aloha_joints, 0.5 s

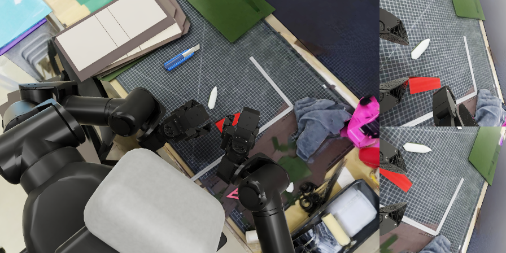R joints -36 -25 58 -115 -83 49 -61, 434 60 108, 60 32 -73, 48 -88 2, 51. L joints 7 41 -25 -142 69 55 67, 356 157 92, 71 0 -71, -19 -96 -19, 58. Camera 149 -19 1024, 15 18 -97, 77 -64 0
[0.124, 0.720, -0.440, -2.472, 1.197, 0.952, 1.168, 0.63, -0.636, -0.430, 1.012, -2.002, -1.445, 0.854, -1.068, 0.55]

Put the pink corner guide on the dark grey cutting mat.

[0.004, 0.208, -0.633, -2.247, 1.189, 1.136, 1.415, 0.64, -0.411, -0.844, 0.749, -2.314, -1.451, 0.768, -0.957, 0.63]
